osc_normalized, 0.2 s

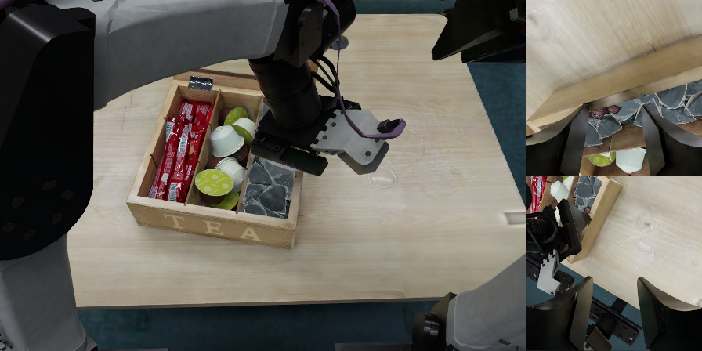R 303 -232 253, 36 50 -78, 32 -86 -40, 47. L 279 -67 86, -11 -34 -93, -81 58 -12, 55. Camera -44 -5 557, 52 -3 -85, -3 -100 1

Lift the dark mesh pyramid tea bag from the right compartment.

[0.000, 0.000, 0.000, 0.000, 0.000, 0.000, -0.11, -0.001, -0.009, -0.002, -0.001, 0.000, -0.006, -0.26]
